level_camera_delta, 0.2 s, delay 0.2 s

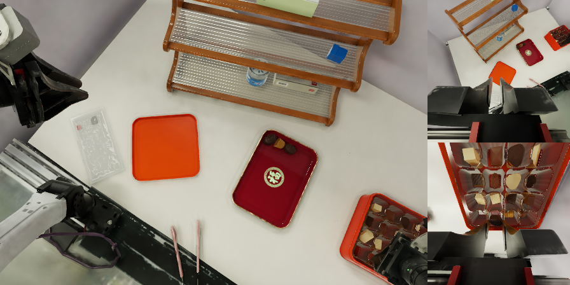R 409 696 -94, 17 93 31, 88 0 -48, 30. L -210 390 199, 73 48 49, 56 -1 -83, 20. Camera 762, 1 96 27, 100 -1 0

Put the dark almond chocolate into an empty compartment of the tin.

R500500500500500500513 L500500500500500500499
